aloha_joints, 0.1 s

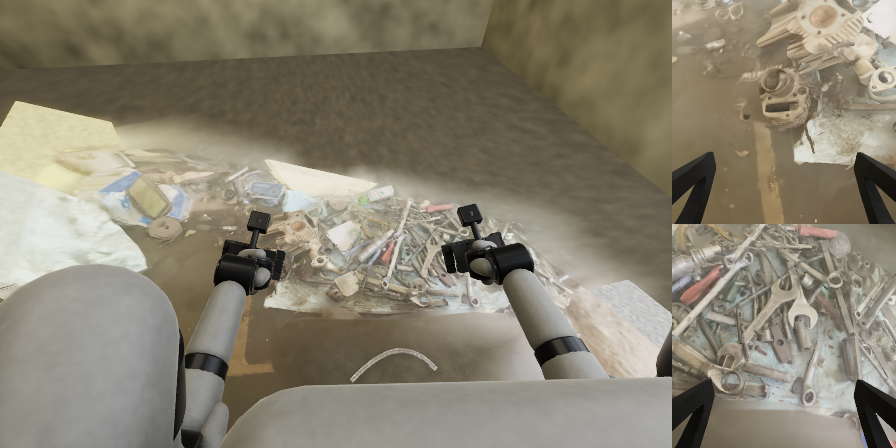R joints 6 17 -2 -100 0 44 -4, 582 -264 264, 71 -6 -71, 11 -97 19, 89. L joints 8 16 -4 -102 -1 44 -2, 575 244 264, 72 6 -69, -12 -97 -21, 89. Torso joints 162. Base. Camera 61 59 891, 70 -1 -71, -2 -100 -1
[0.135, 0.283, -0.071, -1.785, -0.023, 0.764, -0.041, 0.99, 0.098, 0.300, -0.040, -1.737, 0.002, 0.762, -0.070, 0.99, 0.162, 0.000, 0.000, 0.000]

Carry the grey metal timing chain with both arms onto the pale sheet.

[0.153, 0.330, -0.131, -1.836, -0.031, 0.811, -0.069, 0.99, 0.105, 0.357, -0.079, -1.768, 0.002, 0.804, -0.119, 0.99, 0.162, 0.000, 0.000, 0.000]
